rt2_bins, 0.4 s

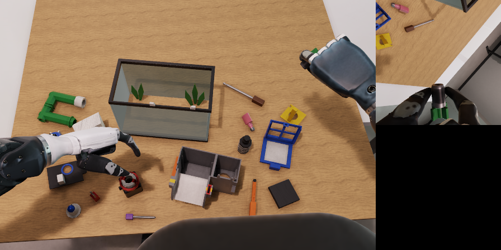R 525 -222 318, 69 11 -71, 51 63 59, 15, tips 11 97 173, 12 135 181, -3 97 122, -22 100 124, -41 101 123. L 358 131 240, -31 -57 -76, 89 -46 -2, 35, tips -10 93 176, -10 145 186, 4 98 123, 23 100 124, 41 103 123. Camera 109 34 886, 45 -2 -89, -5 -100 0

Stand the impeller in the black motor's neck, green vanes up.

0 105 163 146 110 105 157 255 128 128 128 128 128 128 128 128 128 128 128 128 128 128 128 132 112 131 115 159 140 171 128 128 128 128 128 128 128 128 128 128 128 128 128 128 128
